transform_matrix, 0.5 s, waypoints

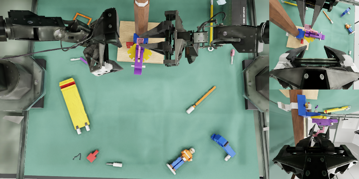R 94 1 197, 4 96 -27, -100 3 -5, 20. L 60 73 167, -5 -62 -78, -99 -8 13, 73. Camera -154 8 795, 17 3 -98, 1 -100 -3
right matrix: 0.037 -0.998 0.042 0.094 -0.270 0.031 0.962 0.001 -0.962 -0.047 -0.268 0.197; gripper: 0.020
left matrix: 0.147 -0.988 -0.049 0.060 -0.776 -0.084 -0.625 0.073 0.613 0.129 -0.779 0.167; gripper: 0.073

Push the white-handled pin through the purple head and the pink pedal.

right matrix: 0.037 -0.999 0.033 0.092 -0.280 0.022 0.960 0.002 -0.959 -0.045 -0.279 0.188; gripper: 0.006
left matrix: 0.148 -0.988 -0.048 0.060 -0.776 -0.086 -0.625 0.073 0.614 0.129 -0.779 0.167; gripper: 0.074
